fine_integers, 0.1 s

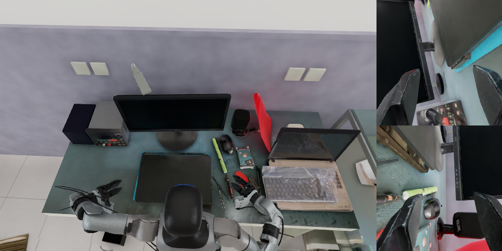R 232 -203 110, 70 68 -19, 27 0 96, 50. L 184 311 119, 63 -72 -31, -21 22 -95, 50. Camera -140 -21 1087, 56 3 -83, 5 -100 -1
23213,-20327,10955,10306,19110,17020,4979,18394,31090,11920,-8111,21069,-15426,4962

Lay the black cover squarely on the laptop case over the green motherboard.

done
